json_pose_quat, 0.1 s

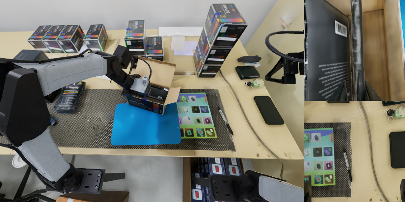R 274 -354 303, 45 0 -89, 1 -100 0, 98. L 361 71 76, 2 -53 -85, -92 31 -22, 20. Camera 35 -4 563, 51 5 -86, 4 -100 -3
{"right": {"position": [0.274, -0.354, 0.303], "rotation": [0.001, 0.972, 0.006, 0.233], "gripper": 0.098}, "left": {"position": [0.361, 0.071, 0.076], "rotation": [0.145, 0.536, -0.798, 0.236], "gripper": 0.020}}

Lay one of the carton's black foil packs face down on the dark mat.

{"right": {"rotation": [0.000, 0.973, 0.007, 0.233]}, "left": {"position": [0.363, 0.070, 0.077], "rotation": [0.144, 0.535, -0.798, 0.238], "gripper": 0.019}}
